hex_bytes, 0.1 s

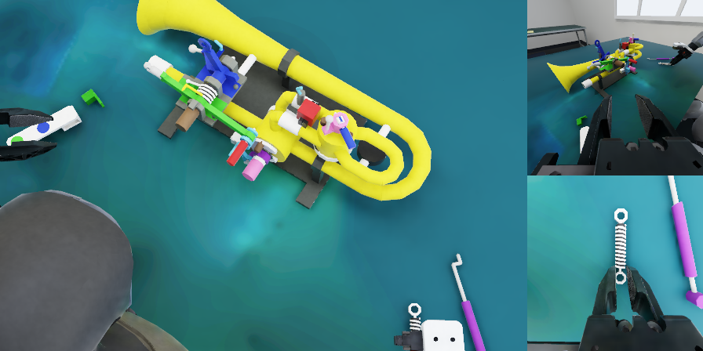R 205 935 91, -3 88 48, 100 4 -2, 12. L -270 769 354, 93 31 22, 24 -2 -97, 32. Camera 949, 0 93 36, 100 0 0

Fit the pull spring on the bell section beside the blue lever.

8427FC7778007F8801FFF8008008008008008009D4
